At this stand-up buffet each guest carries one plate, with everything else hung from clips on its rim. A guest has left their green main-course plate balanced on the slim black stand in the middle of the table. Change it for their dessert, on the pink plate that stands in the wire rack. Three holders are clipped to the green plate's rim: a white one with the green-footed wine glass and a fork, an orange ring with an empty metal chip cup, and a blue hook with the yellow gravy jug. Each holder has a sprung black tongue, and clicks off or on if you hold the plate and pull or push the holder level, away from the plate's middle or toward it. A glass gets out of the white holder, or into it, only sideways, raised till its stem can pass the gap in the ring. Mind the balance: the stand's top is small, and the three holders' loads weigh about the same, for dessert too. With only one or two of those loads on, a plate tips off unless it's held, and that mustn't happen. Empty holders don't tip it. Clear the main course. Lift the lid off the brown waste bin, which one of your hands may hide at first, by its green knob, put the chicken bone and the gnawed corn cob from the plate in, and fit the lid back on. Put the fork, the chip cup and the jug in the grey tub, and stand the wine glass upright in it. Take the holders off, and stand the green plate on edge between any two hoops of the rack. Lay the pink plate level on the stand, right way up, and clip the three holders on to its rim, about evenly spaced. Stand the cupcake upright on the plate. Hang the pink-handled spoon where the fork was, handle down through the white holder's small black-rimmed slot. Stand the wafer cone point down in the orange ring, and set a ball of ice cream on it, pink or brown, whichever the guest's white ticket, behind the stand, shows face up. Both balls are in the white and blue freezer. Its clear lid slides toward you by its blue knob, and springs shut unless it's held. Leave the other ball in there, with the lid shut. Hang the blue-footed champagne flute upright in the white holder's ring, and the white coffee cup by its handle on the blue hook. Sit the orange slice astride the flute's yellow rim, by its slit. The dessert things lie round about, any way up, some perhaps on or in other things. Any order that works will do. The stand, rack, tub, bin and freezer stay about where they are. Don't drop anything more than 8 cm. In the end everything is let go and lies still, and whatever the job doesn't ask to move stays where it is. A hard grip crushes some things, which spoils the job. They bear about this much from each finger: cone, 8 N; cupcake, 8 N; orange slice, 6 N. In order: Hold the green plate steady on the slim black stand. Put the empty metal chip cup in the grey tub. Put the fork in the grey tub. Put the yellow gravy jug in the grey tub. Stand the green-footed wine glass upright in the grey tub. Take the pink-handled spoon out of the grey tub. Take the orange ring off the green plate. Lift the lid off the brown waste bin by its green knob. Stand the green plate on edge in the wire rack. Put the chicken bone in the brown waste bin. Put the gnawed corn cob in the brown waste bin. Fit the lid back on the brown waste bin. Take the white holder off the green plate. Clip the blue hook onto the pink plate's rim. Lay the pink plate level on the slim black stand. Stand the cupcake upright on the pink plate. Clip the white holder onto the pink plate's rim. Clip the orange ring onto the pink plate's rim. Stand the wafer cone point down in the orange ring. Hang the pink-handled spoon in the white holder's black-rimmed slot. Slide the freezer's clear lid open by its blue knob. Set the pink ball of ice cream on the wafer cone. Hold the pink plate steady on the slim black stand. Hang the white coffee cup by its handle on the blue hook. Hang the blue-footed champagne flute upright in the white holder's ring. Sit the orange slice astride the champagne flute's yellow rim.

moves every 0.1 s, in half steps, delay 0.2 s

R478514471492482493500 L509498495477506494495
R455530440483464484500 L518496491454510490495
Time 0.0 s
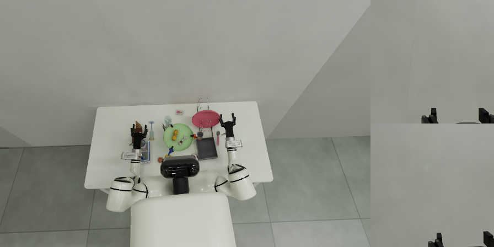C563 R562806423489470595599508514068e570782320 L428807403507472596600498492068e415779304

R471538425478460480493 L517492482441516486491e318396447
R471536427478460480493 L526488477433520484494e344380458
R462534428481458481495 L530486475433520484491e376376475
R460536428481458481500 L526488477440518484494e411378502
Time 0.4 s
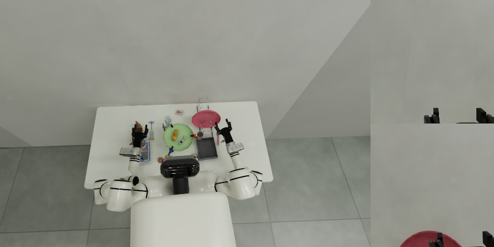C563 R550812409459486590591501541062e587776313 L432807403512503599599488489058e395767300

R458536429480458479495 L520492483445516486491
R458534429480458479495 L517492489446514488494
R459532431481458481500 L519488490448512487491
R455532431481458481500 L519486490449512489494
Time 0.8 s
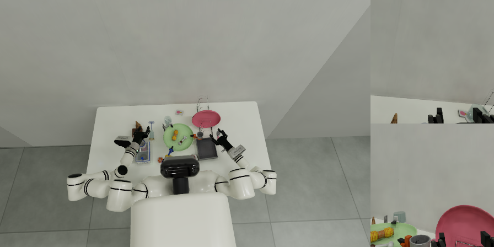C563 R540820394433506574574499567057e599767314 L437807398526542587595471486048e380741304

R475516461492476489500 L519488488449514489491
R495502491500492496500 L518484491449514489494
L517484493450514490491
L524480494451514490494
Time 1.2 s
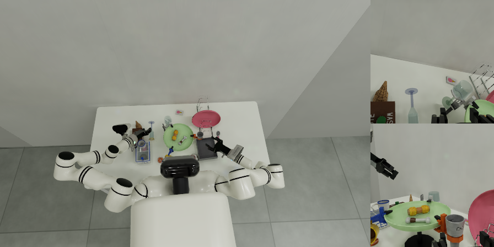C563 R535824385421517560560499580056e603761317 L441806394538569561590457492037e383713317

L526480493451516488491
L528484489451516488494
L530488484449516489492
L530492480448518487494
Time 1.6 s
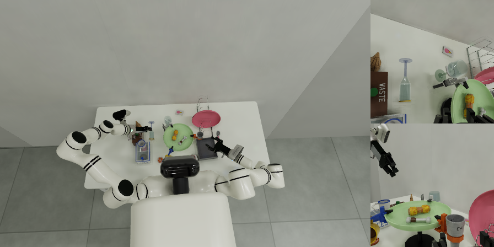C563 R534824385421517559560499580056e603761318 L445803393549582529585448503026e397700331

L518498483469512494500
L510506485490506498500
L502502495
hold
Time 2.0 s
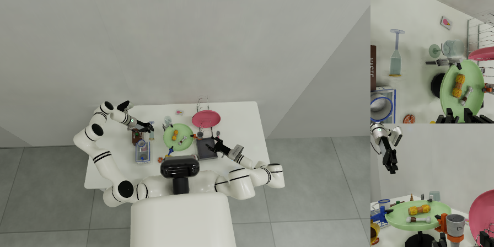C563 R534824385421517559560499580056e603760318 L448802390555583506583445509021e405705340

hold
hold
L512526501
L524550503
L530560500
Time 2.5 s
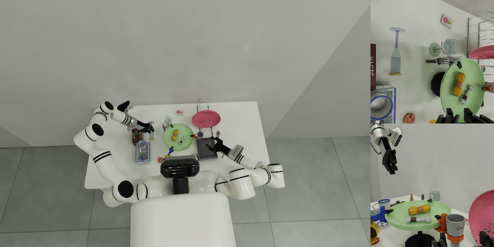C563 R534824385421517559560499580056e603760318 L449804391555583506583445509021e406706341

L529560503
L529560503
L530560502
L530560502
